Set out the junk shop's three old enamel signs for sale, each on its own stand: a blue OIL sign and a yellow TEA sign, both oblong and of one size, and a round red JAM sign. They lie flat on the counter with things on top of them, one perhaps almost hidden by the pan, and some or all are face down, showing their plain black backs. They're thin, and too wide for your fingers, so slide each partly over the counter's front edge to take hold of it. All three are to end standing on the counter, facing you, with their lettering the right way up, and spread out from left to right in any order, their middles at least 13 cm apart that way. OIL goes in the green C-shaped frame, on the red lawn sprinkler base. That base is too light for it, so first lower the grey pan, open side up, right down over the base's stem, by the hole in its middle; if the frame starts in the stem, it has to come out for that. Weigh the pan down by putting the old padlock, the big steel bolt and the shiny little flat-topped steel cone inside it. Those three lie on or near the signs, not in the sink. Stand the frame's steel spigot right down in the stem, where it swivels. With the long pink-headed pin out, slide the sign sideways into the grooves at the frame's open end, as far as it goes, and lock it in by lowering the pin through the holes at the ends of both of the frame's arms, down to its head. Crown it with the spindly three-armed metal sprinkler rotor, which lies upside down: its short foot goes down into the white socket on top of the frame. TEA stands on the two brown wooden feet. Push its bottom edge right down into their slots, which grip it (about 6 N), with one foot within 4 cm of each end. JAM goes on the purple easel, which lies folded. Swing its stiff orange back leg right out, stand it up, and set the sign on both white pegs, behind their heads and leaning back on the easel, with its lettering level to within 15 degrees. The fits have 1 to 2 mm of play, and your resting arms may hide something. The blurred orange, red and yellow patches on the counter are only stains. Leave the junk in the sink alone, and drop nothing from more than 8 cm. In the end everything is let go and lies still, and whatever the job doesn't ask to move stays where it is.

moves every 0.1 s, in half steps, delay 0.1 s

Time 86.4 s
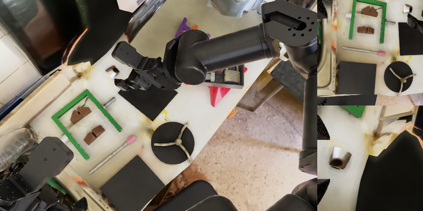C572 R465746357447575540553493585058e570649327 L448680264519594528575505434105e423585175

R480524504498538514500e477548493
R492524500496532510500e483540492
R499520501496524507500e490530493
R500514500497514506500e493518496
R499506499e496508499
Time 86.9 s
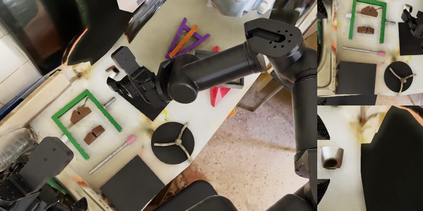C572 R463750358451571551573500569058e566658325 L448680264519594528575505434105e423585175

hold
hold
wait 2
R495510506501502499500
R491518513501506499500
R488520513500506500500
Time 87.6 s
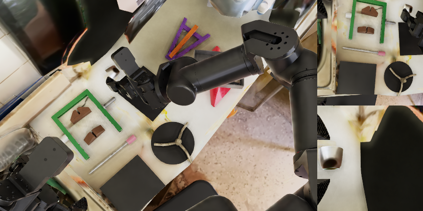C572 R462752359453571553574499567058e564659325 L448680264519594528575505434105e423585175

R487520515
R485520516
R485520516
R485520516
R488516513
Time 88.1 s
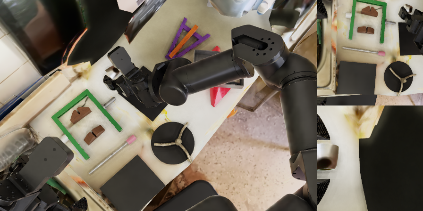C572 R458757363453571553575500566058e559662324 L448680264519594528575505434105e423585175

R493508507500500500460
R496502502500500500460
R499498499500500500460
R499500499500500500460
R499500499500500500460
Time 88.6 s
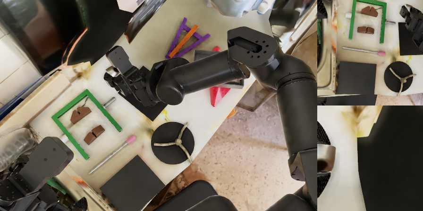C572 R458759364454571554575499566040e558662324 L448680264519594528575505434105e423585175

R499498499500500500460
R499454499
R500410500
R500410497501516501490
R506442487501532501490
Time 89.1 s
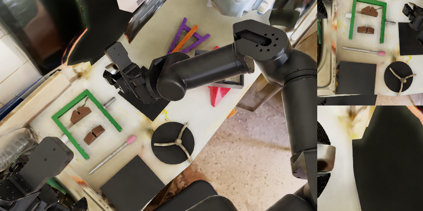C572 R459747364458571557579498561040e559659325 L448680264519594528575505434105e423585175

R508468467500536500490
R508472467499538499490
R507472469499538499490
R507470469500536500490
R510470468500536500490
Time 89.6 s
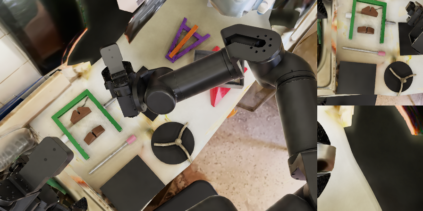C572 R463739358481571568595496530040e553660324 L448680264519594528575505434105e423585175

R510472468500538500490
R508472470500538500490
R509472473500538500490e422446491
R505482486500522500490e440442497
R496478507507502498490
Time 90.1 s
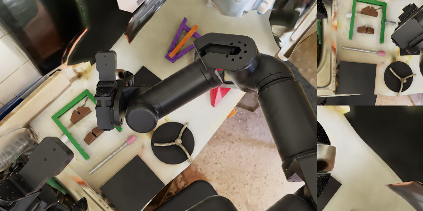C572 R466733350503572570600496500040e542659321 L448680264519594528575505434105e423585175

R502496507
R502500504
R502498504
R502498504
hold
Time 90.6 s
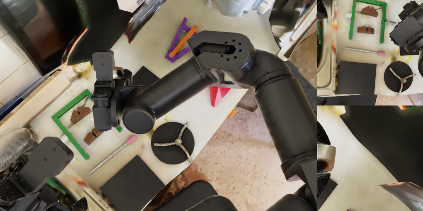C572 R466733351503571570600495500040e539654321 L448680264519594528575505434105e423585175

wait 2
R519488503503512500490
R537476504503524500490
R540464504503526500490
R538460505504526501490
R523476505504516501490
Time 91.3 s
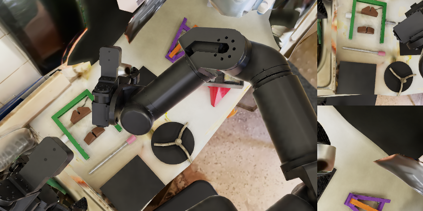C572 R475728352517571568598496480040e536646321 L448680264519594528575505434105e423585175

R504490501
hold
hold
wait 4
R525506512497510500490e507498504
R588520542496534502490e529498513
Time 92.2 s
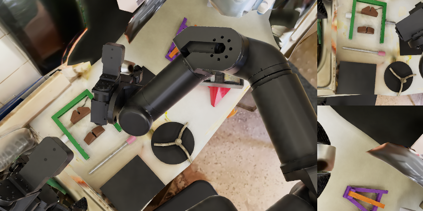C572 R477727353519571568597496477040e536642321 L448680264519594528575505434105e423585175

R669530572496564504490e556496524
R732534581499586504490e575496527
R751526563504592501490e579496523
R726514537508580500490e570498518
R650504517507552498490e547498510
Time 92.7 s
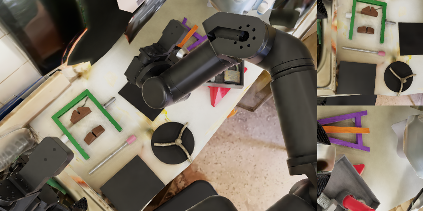C572 R529734367556572541560499420040e548642325 L448680264519594528575505434105e423585175

R561500507504520498490e520498505
R510498504
hold
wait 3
R500512500
R500524500
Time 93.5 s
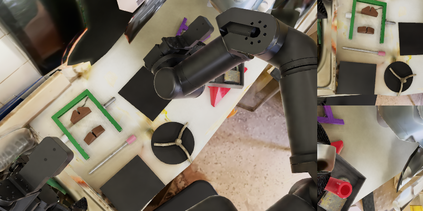C572 R537734368560571538553500415040e553642326 L448680264519594528575505434105e423585175

R501522499
R499520499
R499522499
R500526497
R501526499
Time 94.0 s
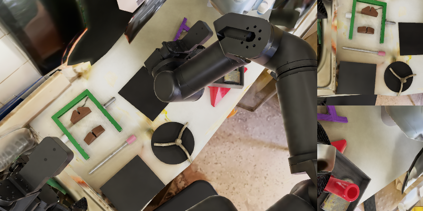C572 R537740367560571538553500415040e552646326 L448680264519594528575505434105e423585175

R499516499500502500514
R499508499499502499509
R497502500499500501508
hold
hold
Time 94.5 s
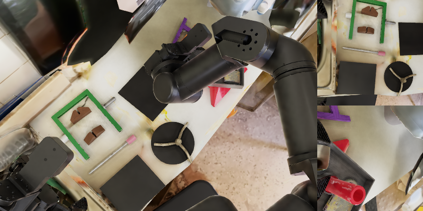C572 R537742368560571537553500415046e552647326 L448680264519594528575505434105e423585175

hold
hold
R501470499
R501440499
R499432504501500499491
R500442506501500499491
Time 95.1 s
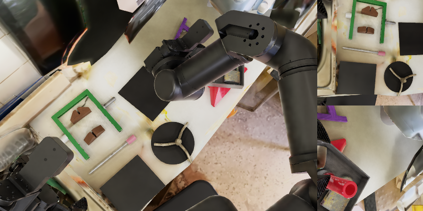C572 R537733367560571537552500415045e553643326 L448680264519594528575505434105e423585175

R501468501500500500492
R501488501
hold
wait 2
R496502502500496500500e500502500
R472510507500480500500e496506499
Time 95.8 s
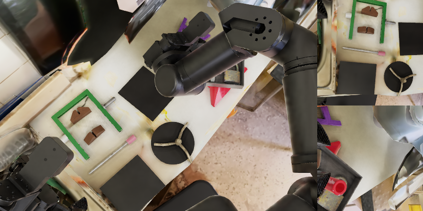C572 R537729368560571537553500415040e553639326 L448680264519594528575505434105e423585175

R437520510499460499500e493512499
R405532503497442497500e489518498
R375540489496426499500e486522498
R354544465494416497500e484526497
R340546439494410497500e483528495
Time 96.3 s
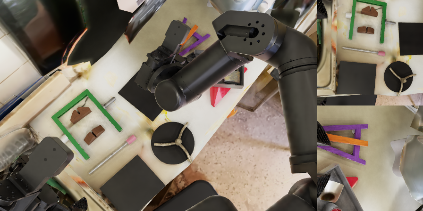C572 R510736368532571563590498456040e551642326 L448680264519594528575505434105e423585175

R334548409493406499500e483530495
R341546380493406499500e484530494
R357542360494408500500e484532494
R381536349496416502500e487530494
R409528353497426500500e487526494
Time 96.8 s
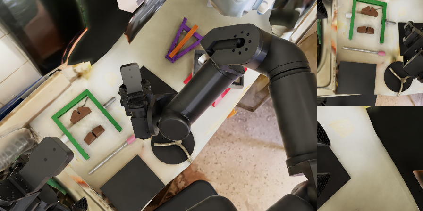C572 R471746339476573564593498537040e548649325 L448680264519594528575505434105e423585175

R431520370497438500500e490522493
R454512399497454500500e493516496
R474508436500474500500e494512497
R489502471500490500500e496506499
R497502492
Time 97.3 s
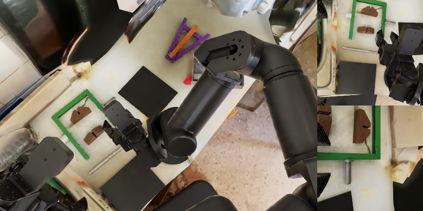C572 R461749318456573552575498566040e546653324 L448680264519594528575505434105e423585175

hold
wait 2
R493508505
R489518512
R488522516
R493514510
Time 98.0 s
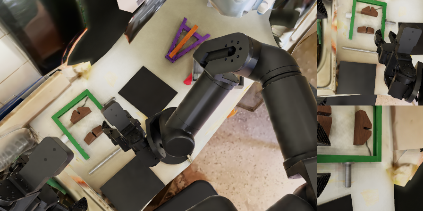C572 R459752320456573552575498566040e545654323 L448680264519594528575505434105e423585175

R492514509
R488520511
R487522515
R487522515
R489518512
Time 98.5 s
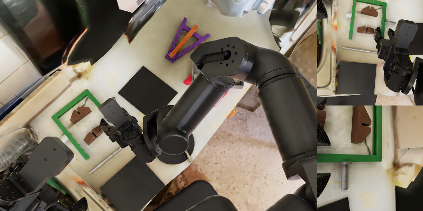C572 R457756323456573552575498566040e543656322 L448680264519594528575505434105e423585175

R493510505500502500460
R497504500500502500460
R499500499500500503469
R499500501501500501487
R500500503500500500486
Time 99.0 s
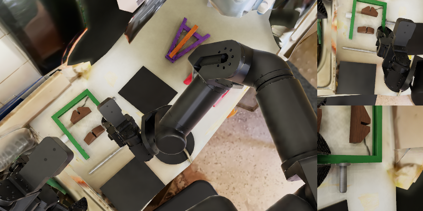C572 R456758323456573552575499566014e543657322 L448680264519594528575505434105e423585175

R500500500500500500486
R500454500
R500410500
R523398516488498511490
R555418526474496520490
